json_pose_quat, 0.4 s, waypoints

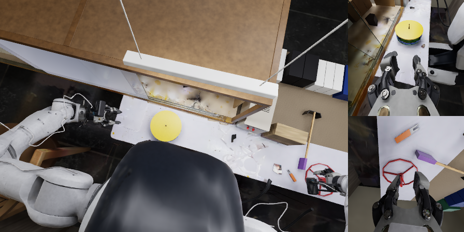R 234 -709 71, 4 1 -100, 95 31 4, 35. L 265 296 117, 19 -91 -38, -98 -20 0, 37. Camera 183 0 1027, 17 4 -98, 25 -97 0
{"right": {"position": [0.234, -0.709, 0.071], "rotation": [0.013, 0.587, 0.809, 0.015], "gripper": 0.035}, "left": {"position": [0.265, 0.296, 0.117], "rotation": [0.351, 0.643, -0.524, 0.435], "gripper": 0.037}}

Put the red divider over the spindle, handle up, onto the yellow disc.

{"right": {"position": [0.227, -0.783, 0.071], "rotation": [0.092, 0.498, 0.861, -0.055]}, "left": {"rotation": [0.351, 0.643, -0.523, 0.435]}}
